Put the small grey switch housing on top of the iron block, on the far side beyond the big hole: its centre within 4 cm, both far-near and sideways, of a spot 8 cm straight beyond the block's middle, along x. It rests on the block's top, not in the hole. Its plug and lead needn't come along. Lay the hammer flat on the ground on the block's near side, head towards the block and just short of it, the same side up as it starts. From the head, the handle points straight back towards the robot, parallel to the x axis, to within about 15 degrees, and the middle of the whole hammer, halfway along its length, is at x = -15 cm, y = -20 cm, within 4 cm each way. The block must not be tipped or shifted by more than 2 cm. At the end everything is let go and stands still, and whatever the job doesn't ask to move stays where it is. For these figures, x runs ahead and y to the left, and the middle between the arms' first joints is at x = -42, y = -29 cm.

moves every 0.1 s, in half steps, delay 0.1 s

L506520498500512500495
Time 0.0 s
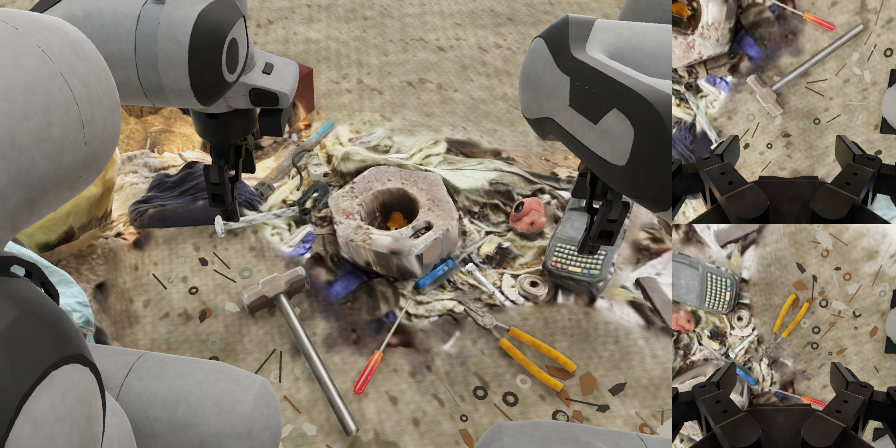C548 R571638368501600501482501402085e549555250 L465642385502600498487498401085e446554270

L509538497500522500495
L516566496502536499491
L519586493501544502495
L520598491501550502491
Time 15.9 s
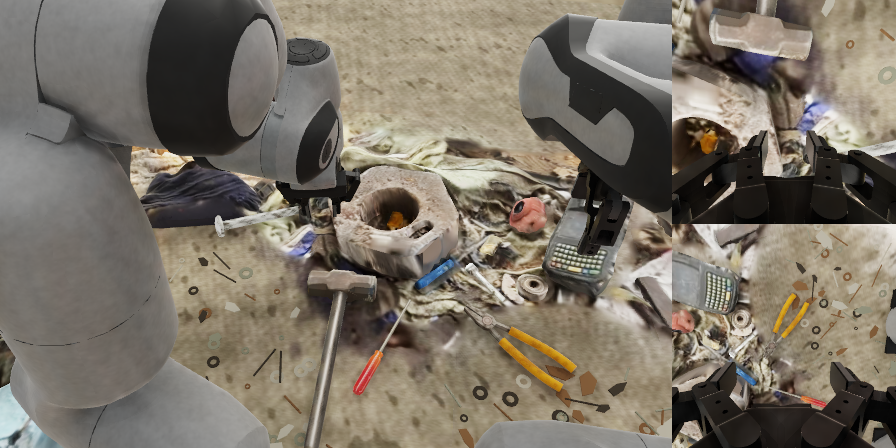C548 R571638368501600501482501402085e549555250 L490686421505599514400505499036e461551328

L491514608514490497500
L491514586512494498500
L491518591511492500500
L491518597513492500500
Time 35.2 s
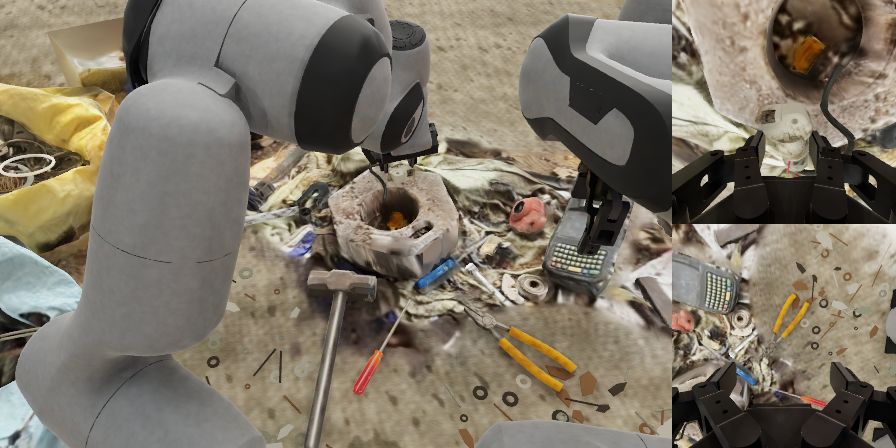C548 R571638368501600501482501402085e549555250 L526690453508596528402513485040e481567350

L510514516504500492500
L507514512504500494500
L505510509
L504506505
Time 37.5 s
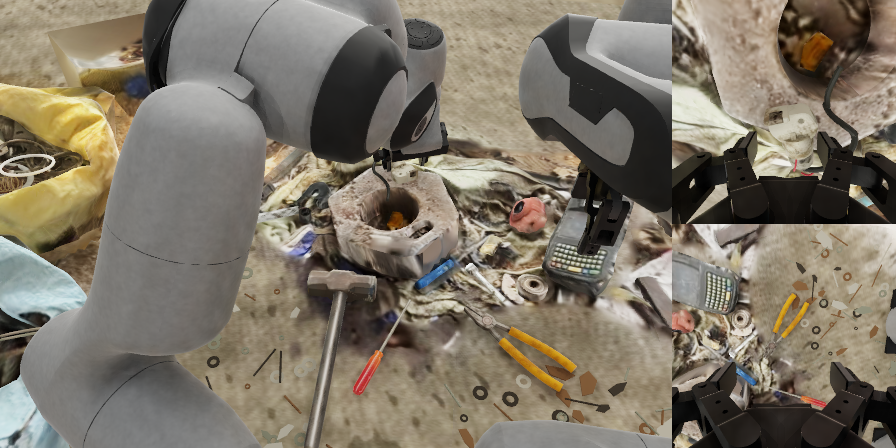C548 R571638368501600501482501402085e549555250 L529691454504596527401508487055e484569350

L495514508498494511500
L493514509499494509500
L492512507499494509500
L496510506500496506500
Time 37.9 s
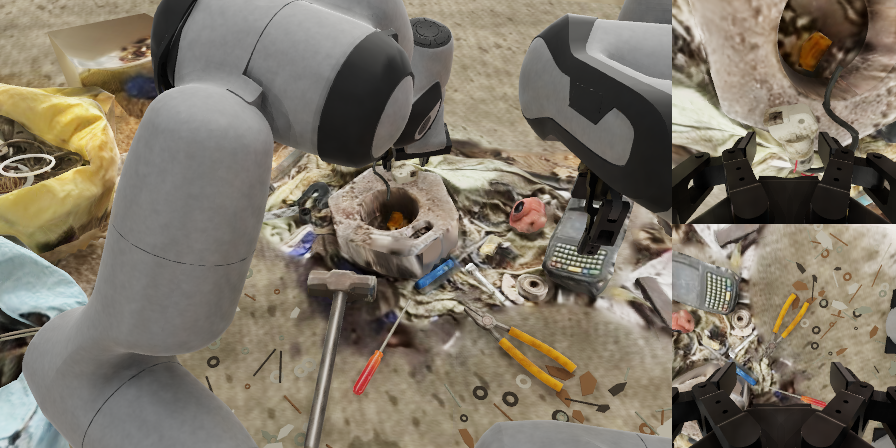C548 R571638368501600501482501402085e549555250 L529691455501596527401504486056e486570350

L500506504
hold
hold
hold
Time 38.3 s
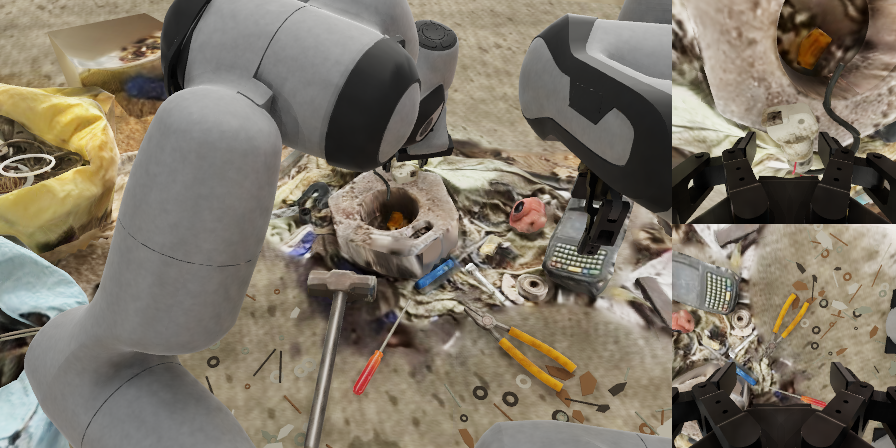C548 R571638368501600501482501402085e549555250 L529693455498596527401502485056e487571351

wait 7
L500484494
L500470489
L501444480
L501422474
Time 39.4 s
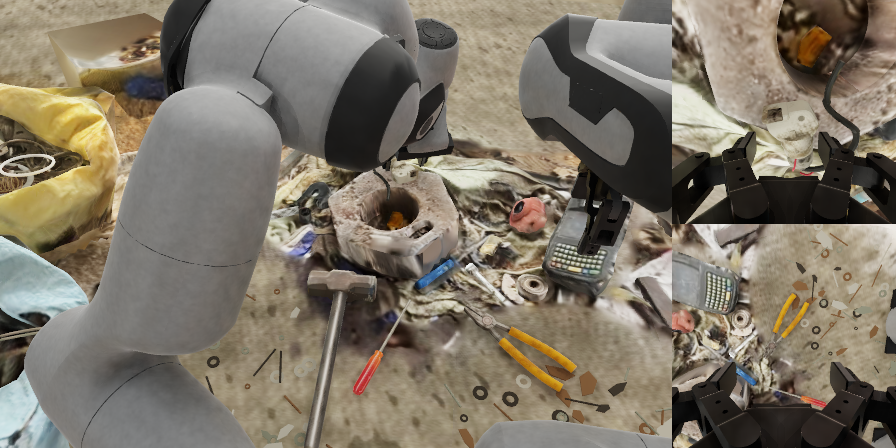C548 R571638368501600501482501402085e549555250 L529691456498596527401502485056e486570350

L499394464
L496376455
L493388453
L492408454
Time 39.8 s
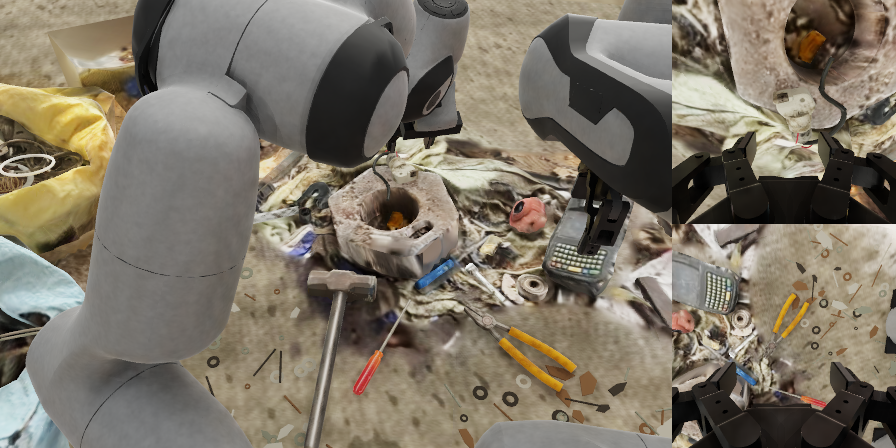C548 R571638368501600501482501402085e549555250 L530678454498596527401502485056e483565345

L491446463
L491478471
L492498477
L494506483
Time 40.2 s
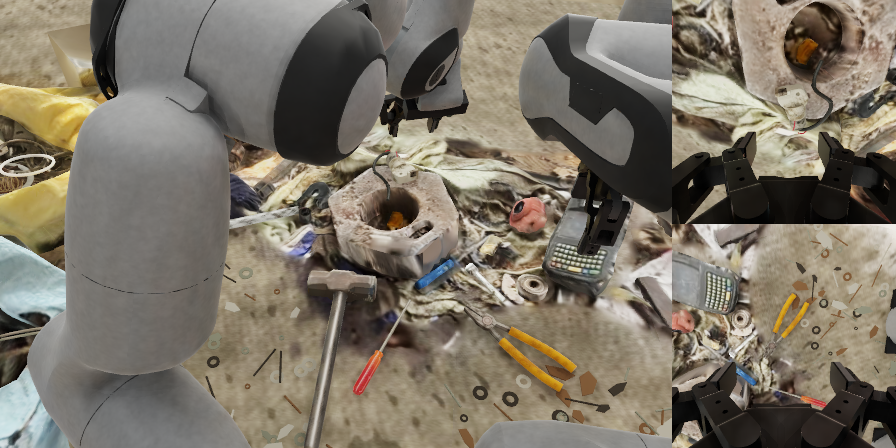C548 R571638368501600501482501402085e549555250 L530668451498596527401503485056e479560340

L494504485
L496500489
L498494494
L499494498
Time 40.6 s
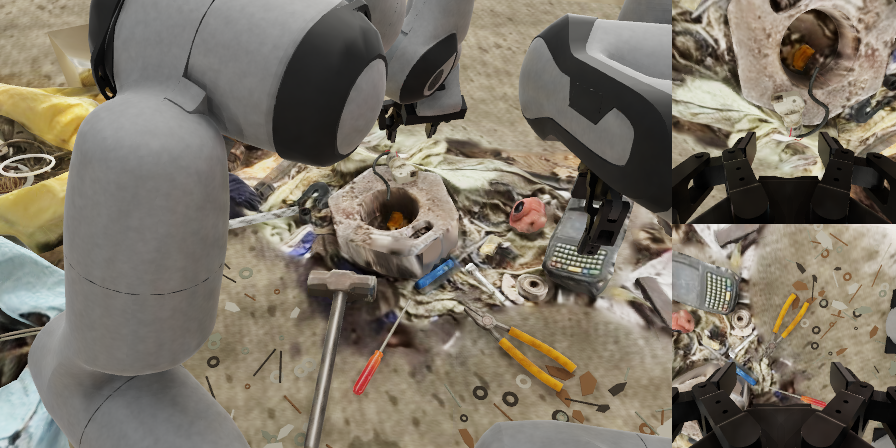C548 R571638368501600501482501402085e549555250 L529669449497596526401502485056e479560339

L500494500
hold
hold
L503502501
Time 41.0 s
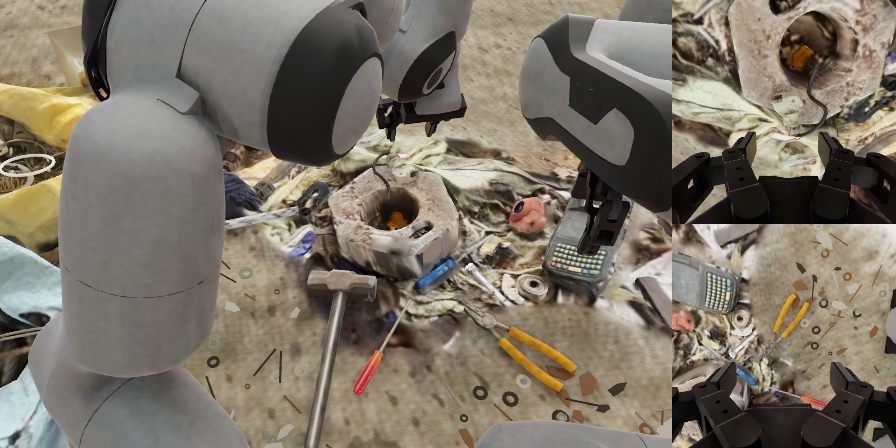C548 R571638368501600501482501402085e549555250 L529668448498596526401502485056e478559338

L503502503
L503502503
L501502504
L501502504
L501502504
L501502504
L501502504
L501504502
L501504502
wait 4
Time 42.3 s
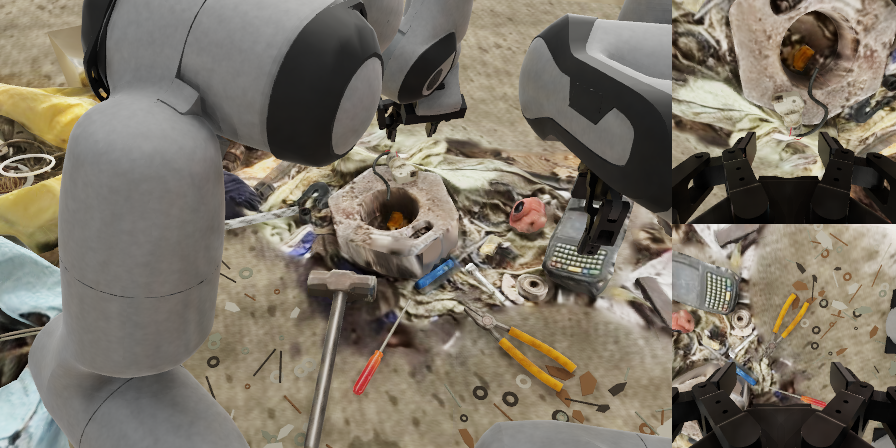C548 R571638368501600501482501402085e549555250 L529668448498596527401502485056e478559338

hold
hold
hold
hold
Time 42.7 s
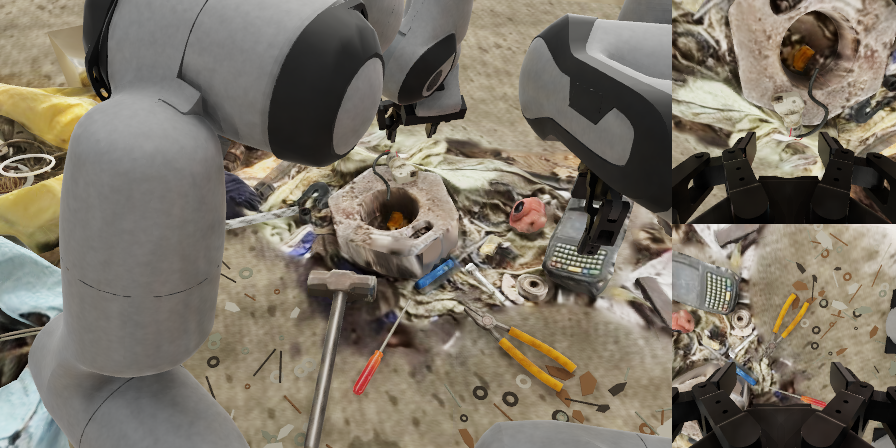C548 R571638368501600501482501402085e549555250 L529669448498596527401502485056e478559338

done
